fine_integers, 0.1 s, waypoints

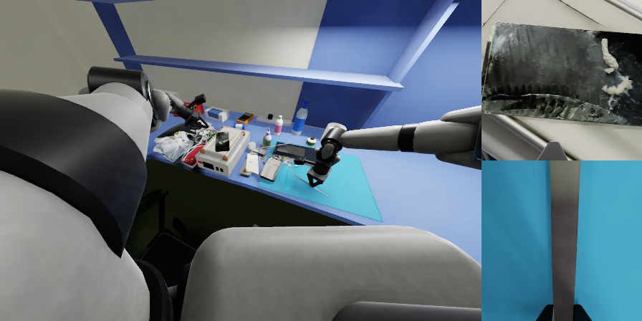R 418 -270 17, -9 0 -100, 69 -72 -7, 8. L 639 223 194, 11 -69 -71, -99 -16 0, 0. Base. Camera 63 61 537, 70 0 -71, -1 -100 -1
41826,-27048,1729,-28756,-11578,1343,793,63900,22295,19399,19240,-16335,7885,0,0,0,0

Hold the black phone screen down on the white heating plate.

41924,-27091,1727,-28722,-11545,1295,2906,63899,22303,19389,19315,-16335,7900,3600,0,0,1
